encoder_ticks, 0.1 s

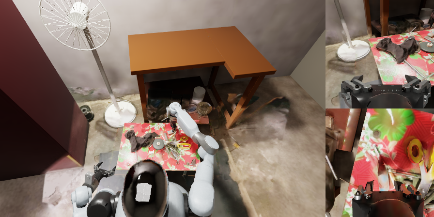R joints 3 73 -37 52 154 15 86, 636 -120 63, 6 3 -100, -96 -27 -7, 50. L joints 115 -81 -73 -137 -13 34 44, 301 329 134, 80 -19 -57, -25 -97 -2, 102. Camera -117 -50 1281, 63 1 -78, 1 -100 0
2081,2880,1631,2643,3801,2217,3030,50,3351,1123,1213,487,1902,2438,2547,102

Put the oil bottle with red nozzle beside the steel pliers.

2084,2887,1632,2632,3801,2218,3028,50,3351,1123,1213,487,1902,2438,2547,102
